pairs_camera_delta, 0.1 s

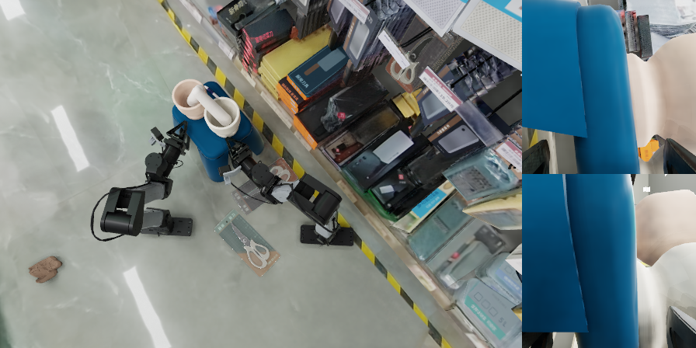R -114 -104 1159, -67 -72 19, 5 -29 -96, 74. L -275 -168 1183, 43 -88 20, 6 -20 -98, 73. Camera 1271, -3 -26 -97

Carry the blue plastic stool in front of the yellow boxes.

R: position x=+5 y=+4 z=+4 rotation rx=+0.9 ry=+3.6 rz=+0.0 grip=-1 | L: position x=+6 y=+12 z=+8 rotation rx=-4.9 ry=+4.3 rz=+4.4 grip=+1
